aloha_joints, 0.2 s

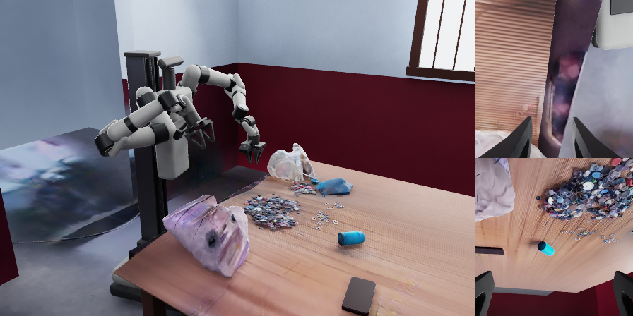R joints 47 79 110 -141 21 -68 -91, 279 -248 310, 56 0 -83, -2 100 -2, 89. L joints -60 56 -76 -131 -8 57 -62, 350 118 114, 2 -2 -100, -99 14 -2, 30. Camera 909 -1657 811, -32 88 -34, 94 34 0
[-1.045, 0.983, -1.325, -2.282, -0.139, 0.987, -1.083, 0.33, 0.827, 1.380, 1.921, -2.454, 0.375, -1.183, -1.589, 0.99]

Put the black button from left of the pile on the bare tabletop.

[-1.057, 0.851, -1.323, -2.180, -0.178, 0.934, -1.135, 0.33, 0.827, 1.380, 1.921, -2.454, 0.375, -1.183, -1.589, 0.99]
